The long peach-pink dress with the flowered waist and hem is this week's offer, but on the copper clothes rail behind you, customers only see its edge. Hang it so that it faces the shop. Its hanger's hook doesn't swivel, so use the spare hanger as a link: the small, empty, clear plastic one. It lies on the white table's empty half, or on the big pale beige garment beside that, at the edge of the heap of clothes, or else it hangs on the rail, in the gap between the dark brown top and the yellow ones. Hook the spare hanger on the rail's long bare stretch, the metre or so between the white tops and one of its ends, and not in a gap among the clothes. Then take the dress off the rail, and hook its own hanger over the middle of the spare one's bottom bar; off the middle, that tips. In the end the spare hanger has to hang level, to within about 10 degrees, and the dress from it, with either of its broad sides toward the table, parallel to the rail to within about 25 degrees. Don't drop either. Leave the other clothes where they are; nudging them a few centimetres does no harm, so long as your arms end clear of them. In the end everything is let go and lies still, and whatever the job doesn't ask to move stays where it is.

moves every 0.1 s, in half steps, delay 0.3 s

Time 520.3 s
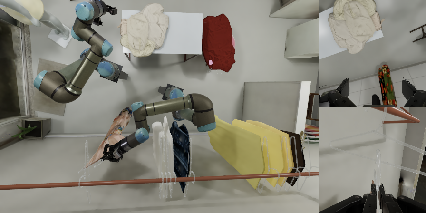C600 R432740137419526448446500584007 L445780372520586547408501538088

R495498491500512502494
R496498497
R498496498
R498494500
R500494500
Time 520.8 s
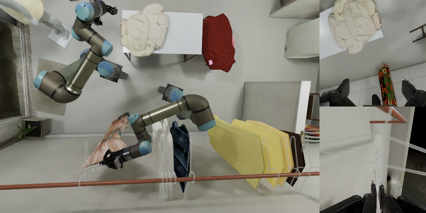C600 R430740131412526461460500592007 L445780372520586547408501538088

R500496500
hold
hold
hold
hold
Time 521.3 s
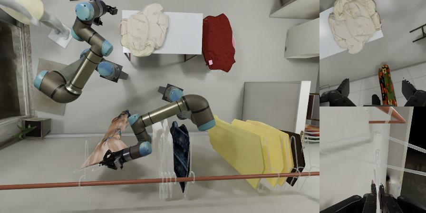C600 R430740131411526462460500592007 L445780372520586547408501538088

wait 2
R495498495500504500494
R490498488500508500494
R477498476500514500494
R470498469500518500494
R458498469500520500494
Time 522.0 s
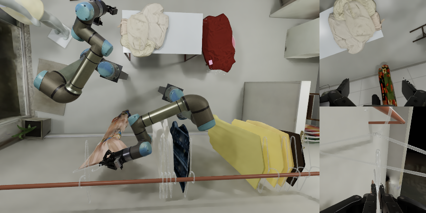C600 R429739131411526463462500592007 L445780372520586547408501538088

R454502473500518498494
R456510481500516498494
R466514483500512498494
R481526489500510500494
R493534493500508500494
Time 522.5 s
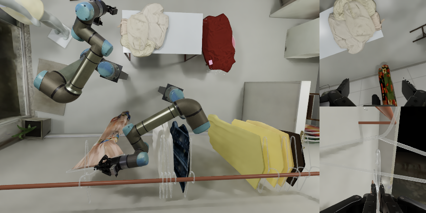C600 R421739126407526475475500597007 L445780372520586547408501538088

R501544496500510500494
R501548496500510500494
R501538496500506500494
R502528498
R502514498
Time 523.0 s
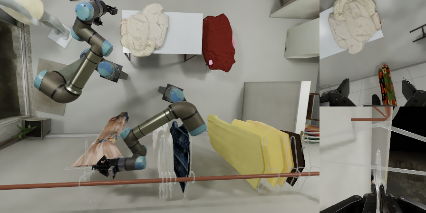C600 R417744124405525483483500598007 L445780372520586547408501538088

R502508498
R500504498
R500504498
R500504498
R500504498
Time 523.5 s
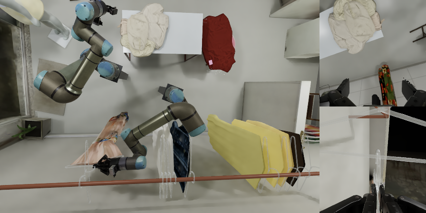C600 R417748124404525485484500599007 L445780372520586547408501538088

R500504498
hold
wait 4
R500500500500502500529
R500498500500502500529
R500498500500502500529
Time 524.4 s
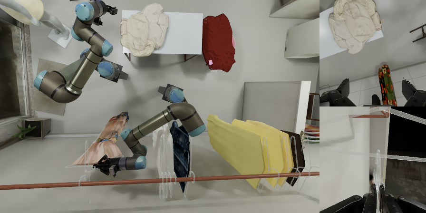C600 R417749124405526485484500599007 L445780372520586547408501538088

R500498500500500500518
R508496501500500500505
R514490502
R531478507
R543472509
